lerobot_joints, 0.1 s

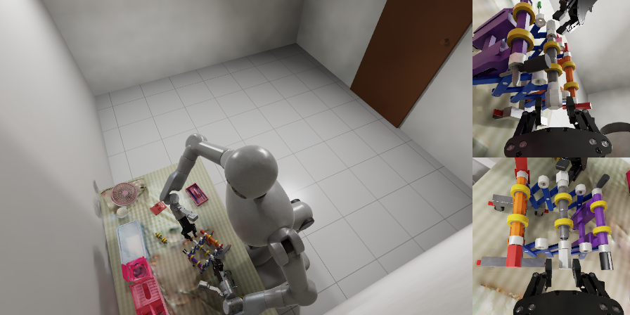R joints 61 59 -100 -86 20 -31 45, 315 -144 162, -16 75 -65, 86 42 28, 28. L joints 7 31 24 -87 -40 43 -59, 250 30 145, -1 -97 -26, -44 -23 87, 33. Camera 327 463 1615, -26 -56 -79, -90 43 0
{"right_j1.pos": 60.6, "right_j2.pos": 58.6, "right_j3.pos": -100.4, "right_j4.pos": -86.3, "right_j5.pos": 20.0, "right_j6.pos": -30.7, "right_j7.pos": 44.7, "right_grip.pos": 40, "left_j1.pos": 7.1, "left_j2.pos": 30.7, "left_j3.pos": 23.5, "left_j4.pos": -87.1, "left_j5.pos": -40.2, "left_j6.pos": 43.1, "left_j7.pos": -59.4, "left_grip.pos": 47}

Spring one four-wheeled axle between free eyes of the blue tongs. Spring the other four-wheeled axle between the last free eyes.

{"right_j1.pos": 61.8, "right_j2.pos": 59.4, "right_j3.pos": -100.2, "right_j4.pos": -86.1, "right_j5.pos": 18.7, "right_j6.pos": -29.3, "right_j7.pos": 45.1, "right_grip.pos": 40, "left_j1.pos": 7.3, "left_j2.pos": 31.8, "left_j3.pos": 23.0, "left_j4.pos": -87.3, "left_j5.pos": -40.5, "left_j6.pos": 43.0, "left_j7.pos": -60.3, "left_grip.pos": 49}
